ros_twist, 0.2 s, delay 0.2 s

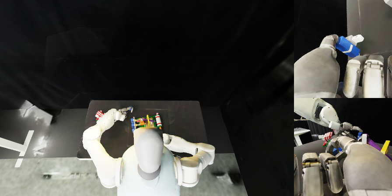R 344 51 152, 55 74 39, 45 -65 61, 0, tips -29 -94 192, -28 -96 194, -18 -76 102, 2 -77 94, 20 -85 82. L 596 160 83, 31 -91 -27, 23 35 -91, 58, tips -54 67 199, -54 137 199, -20 77 100, 0 79 94, 18 86 83. Camera -91 25 1366, 54 -2 -84, -2 -100 1

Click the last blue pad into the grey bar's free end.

right_twist: {linear: {x: -0.023, y: 0.096, z: -0.157}, angular: {x: 0.20, y: 0.79, z: -0.51}}
right_gripper: {position: 0.000}
right_thumb: {thumb_x: 0.000, thumb_y: 0.000, thumb_z: 0.000}
right_index: {index_x: 0.000, index_y: 0.000, index_z: 0.000}
right_middle: {middle_x: 0.000, middle_y: 0.000, middle_z: 0.000}
right_ring: {ring_x: 0.000, ring_y: 0.000, ring_z: 0.000}
right_little: {little_x: 0.000, little_y: 0.000, little_z: 0.000}
left_twist: {linear: {x: -0.098, y: -0.023, z: -0.020}, angular: {x: -0.60, y: 0.23, z: 0.32}}
left_gripper: {position: 0.014}
left_thumb: {thumb_x: 0.000, thumb_y: 0.000, thumb_z: 0.000}
left_index: {index_x: 0.000, index_y: 0.000, index_z: 0.000}
left_middle: {middle_x: 0.000, middle_y: 0.000, middle_z: 0.000}
left_ring: {ring_x: 0.000, ring_y: 0.000, ring_z: 0.000}
left_little: {little_x: 0.000, little_y: 0.000, little_z: 0.000}
